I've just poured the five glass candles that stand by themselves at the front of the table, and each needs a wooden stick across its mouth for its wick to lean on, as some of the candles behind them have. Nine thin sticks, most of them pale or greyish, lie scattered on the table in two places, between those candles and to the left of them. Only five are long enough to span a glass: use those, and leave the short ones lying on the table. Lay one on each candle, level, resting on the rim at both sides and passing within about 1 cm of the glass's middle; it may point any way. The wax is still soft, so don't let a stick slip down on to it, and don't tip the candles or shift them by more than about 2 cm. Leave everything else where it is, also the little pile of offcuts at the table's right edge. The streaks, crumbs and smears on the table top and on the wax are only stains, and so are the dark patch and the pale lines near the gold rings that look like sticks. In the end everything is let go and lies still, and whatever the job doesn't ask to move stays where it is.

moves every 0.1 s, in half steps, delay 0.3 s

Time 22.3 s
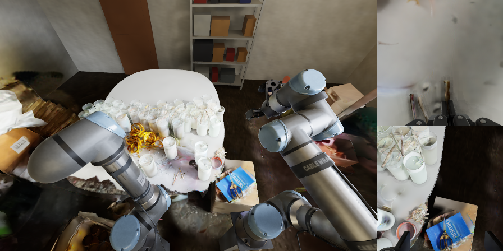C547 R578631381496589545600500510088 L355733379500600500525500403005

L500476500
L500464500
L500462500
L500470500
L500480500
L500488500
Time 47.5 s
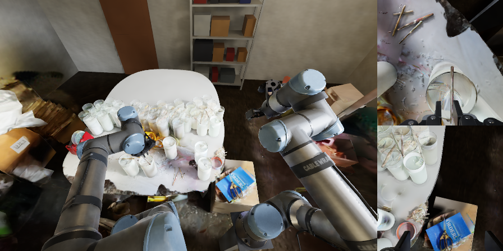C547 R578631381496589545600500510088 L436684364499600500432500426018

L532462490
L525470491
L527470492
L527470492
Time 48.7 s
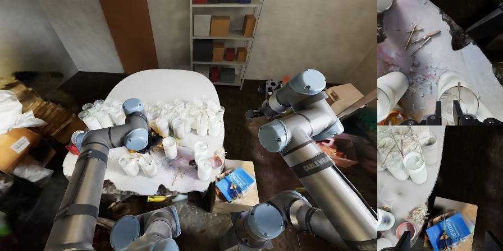C547 R578631381496589545600500510088 L446672361500600500432500426018

L503496499
hold
hold
hold
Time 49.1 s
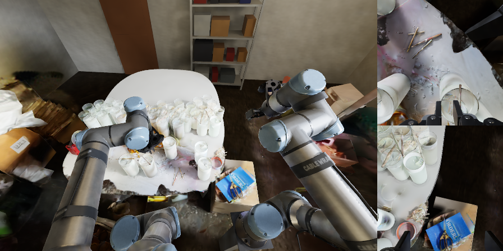C547 R578631381496589545600500510088 L448670361499600500432500426018

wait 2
L504510502500504500500
L511532509500516500500
L525566517500536500500
L543608522500558500500
L560646523498580499500
L576676514498598499500
L591698501498610499500
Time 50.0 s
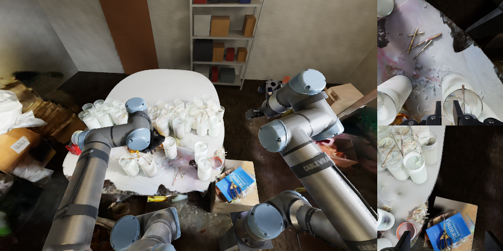C547 R578631381496589545600500510088 L450673362499600500428500431018

L598708482498618499500
L600706461500620500500
L596692445500616500500
L586670434500606500500
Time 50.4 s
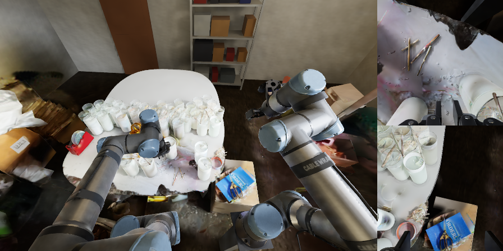C547 R578631381496589545600500510088 L458692364499600500407500463018

L571640432500588500500
L552602443498566499500
L532566459498544499500
L520540473498526499500
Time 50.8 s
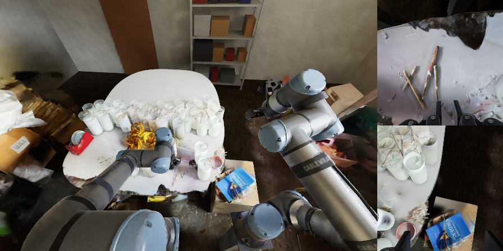C547 R578631381496589545600500510088 L469715359500600500400499510018

L511522485500514500500
L506512492500506500500
L502506494
L502504496
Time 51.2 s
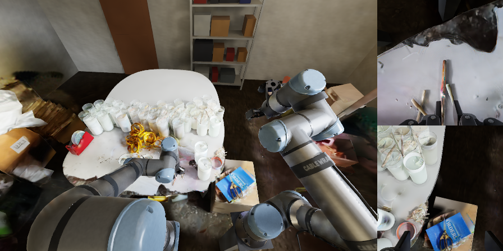C547 R578631381496589545600500510088 L474725354500600500405500531018

L499502497
hold
hold
hold
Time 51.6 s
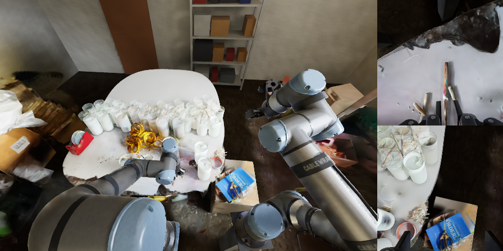C547 R578631381496589545600500510088 L475726353500600500406500533018

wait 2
L498506495
L496510488
L496514483
L494516482
L494516482
L493516484
L495514485
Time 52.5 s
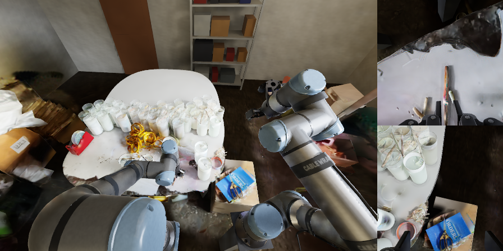C547 R578631381496589545600500510088 L474727352500600500406500533018

L495514487
L496512488
L496510488
L496510490500502500500
